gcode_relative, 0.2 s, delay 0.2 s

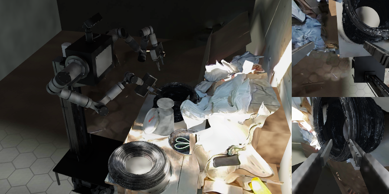R 398 199 237, 52 55 -65, -44 -48 -76, 31. L 331 481 295, 30 1 -95, 1 -100 -1, 92. Camera 913 -1474 1389, -28 78 -56, 94 34 0

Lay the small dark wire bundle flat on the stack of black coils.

T1 G91 G1 X0.9 Y0.3 Z0.7 A0.0 B0.0 C0.0 S30.6
